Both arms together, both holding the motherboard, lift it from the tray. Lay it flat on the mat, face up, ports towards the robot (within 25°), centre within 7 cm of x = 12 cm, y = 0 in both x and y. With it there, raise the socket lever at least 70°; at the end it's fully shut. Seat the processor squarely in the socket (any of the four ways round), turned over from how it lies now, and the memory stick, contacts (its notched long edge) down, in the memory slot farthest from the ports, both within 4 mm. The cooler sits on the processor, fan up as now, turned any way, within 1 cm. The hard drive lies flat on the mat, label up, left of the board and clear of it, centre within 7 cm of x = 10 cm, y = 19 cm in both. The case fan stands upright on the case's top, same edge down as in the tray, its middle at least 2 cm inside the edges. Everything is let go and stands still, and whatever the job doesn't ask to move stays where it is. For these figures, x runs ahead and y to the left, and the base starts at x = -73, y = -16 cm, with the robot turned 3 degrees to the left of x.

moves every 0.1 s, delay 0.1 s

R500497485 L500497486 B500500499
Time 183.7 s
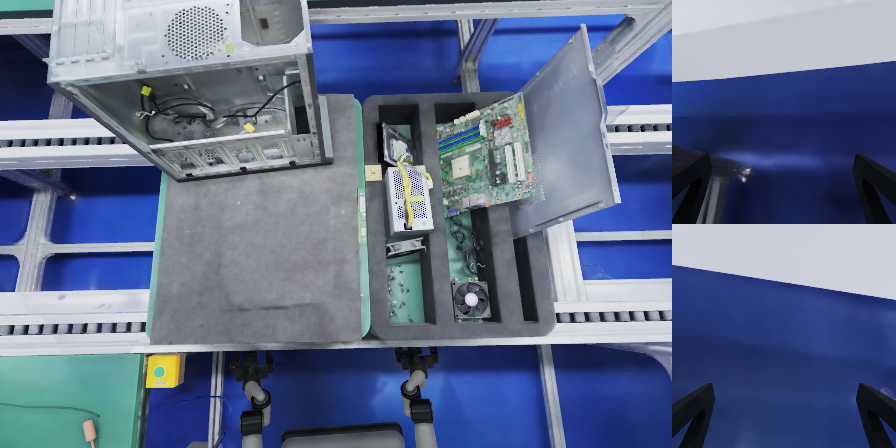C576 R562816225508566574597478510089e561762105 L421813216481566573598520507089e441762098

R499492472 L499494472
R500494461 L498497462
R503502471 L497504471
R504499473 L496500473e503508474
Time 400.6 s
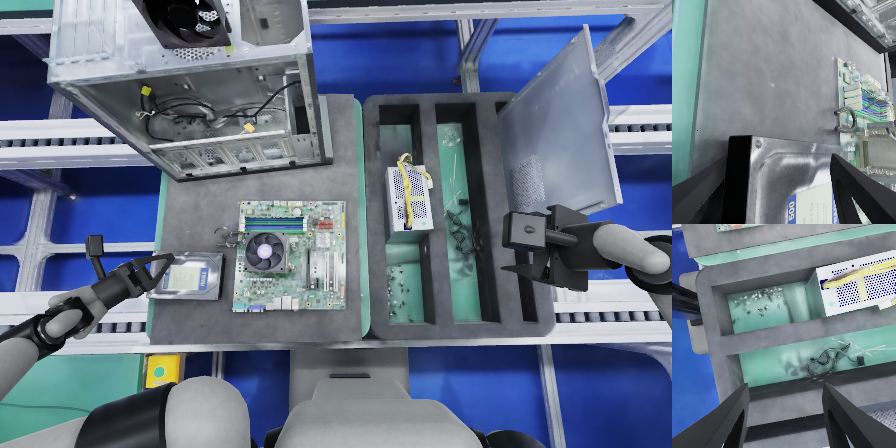C576 R560632271459591507516500599046e598564181 L405685276553558561573431502064e404578209

L499503496499501506500
L499502495
L499501495
L499502495
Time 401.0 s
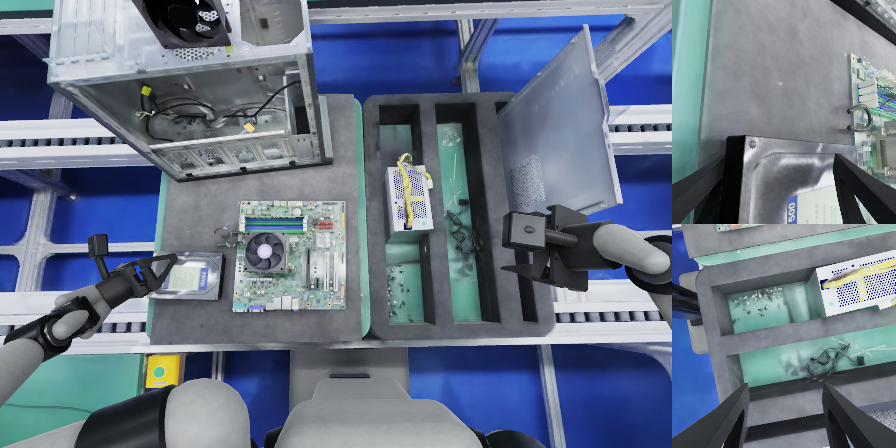C576 R560632271459591507516500599046e598564181 L405685276551560561576435501064e404577208

L498502495
L499502496
L499501497
L500501498
hold
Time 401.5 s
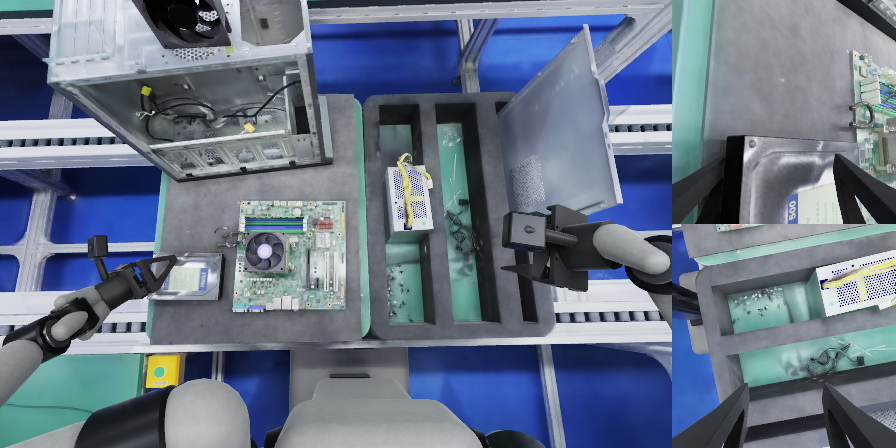C576 R560632271459591507516500599046e598564181 L404685275551561560576435502064e404577208

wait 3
L497501499
L493501499
L491501499
L489502499
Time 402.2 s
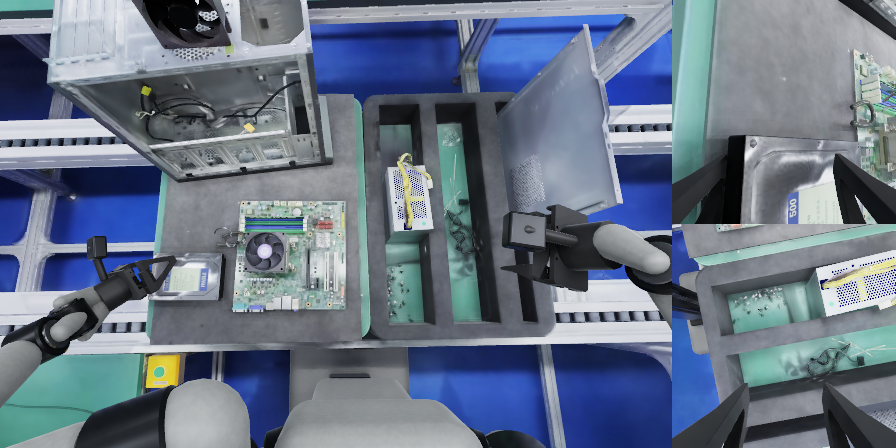C576 R560632271459591507516500599046e598564181 L403685274550562561577436502064e404577208

L490501499501499500500
L490500500
L490499500
L487496501
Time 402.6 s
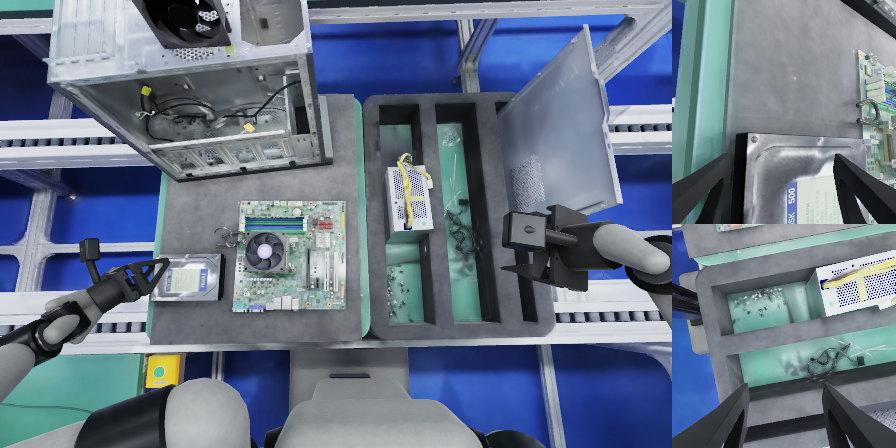C576 R560632271459591507516500599046e598564181 L400685274550561561577436501064e404576207

L488481499
L489468494
L489454493
L493449494
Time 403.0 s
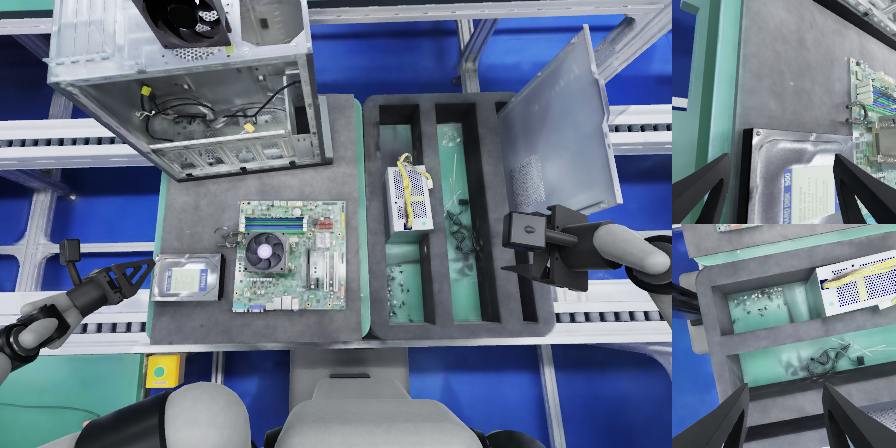C576 R560632271459591507516500599046e598564181 L396674271550562561577436502064e406571202

L494448493
L493448493
L496469496
L497489499
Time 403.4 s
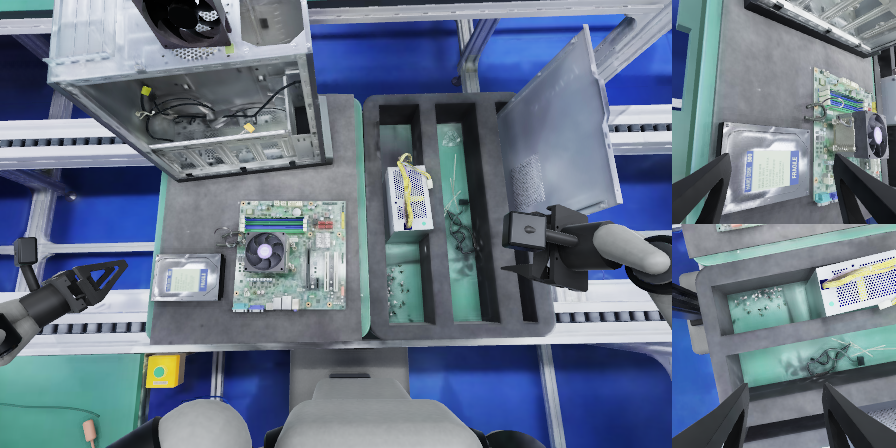C576 R560632271459591507516500599046e598564181 L393655269549561562577437502064e411563193

L502501499
L502501500
L502501500
L502502499
L501502500
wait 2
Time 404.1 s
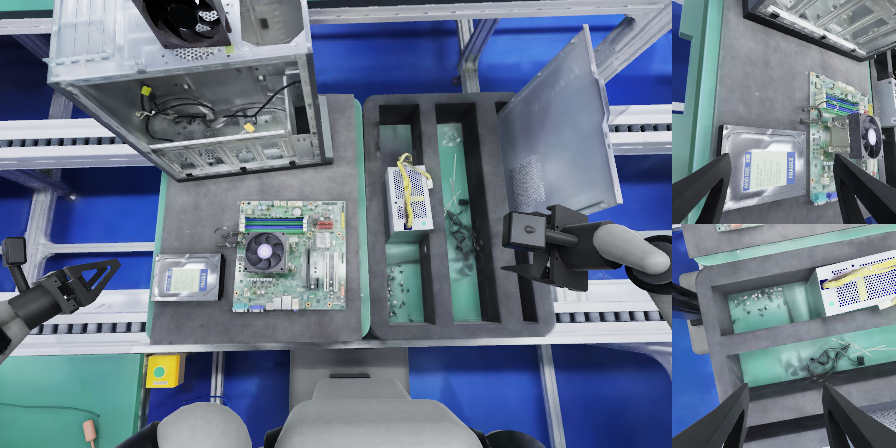C576 R560632271459591507516500599046e598564181 L394656269550561562577436502064e412562192

hold
hold
hold
hold
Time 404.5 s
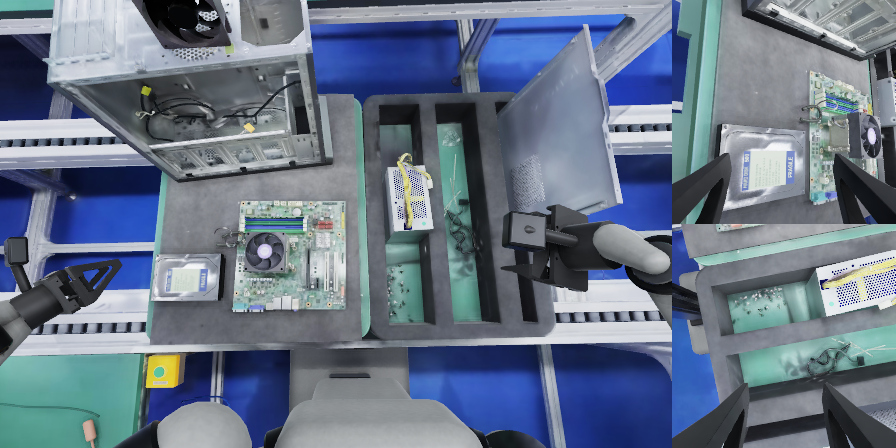C576 R560632271459591507516500599046e598564181 L394656269550561562577436502064e412562192

hold
hold
hold
hold
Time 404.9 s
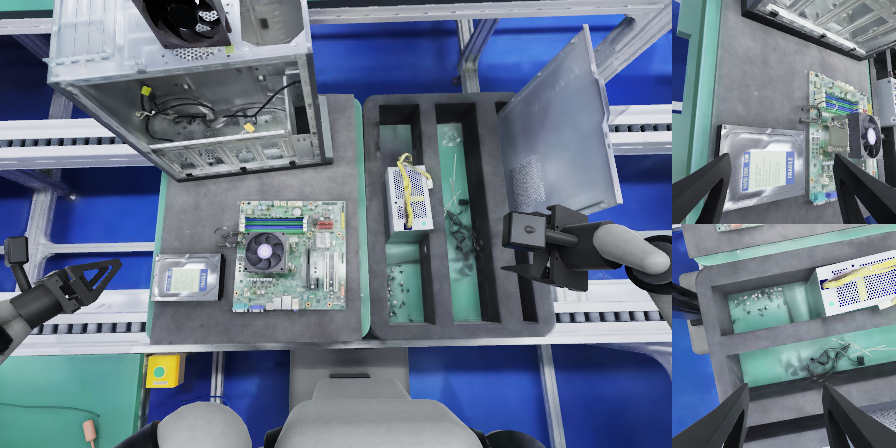C576 R560632271459591507516500599046e598564181 L394656269550561562577436502064e412562192

hold
hold
hold
hold
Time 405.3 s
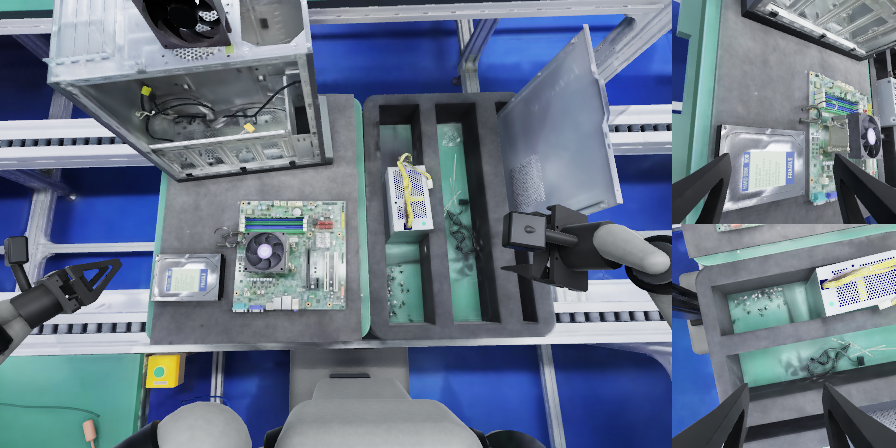C576 R560632271459591507516500599046e598564181 L394656269550561562577436502064e412562192

done
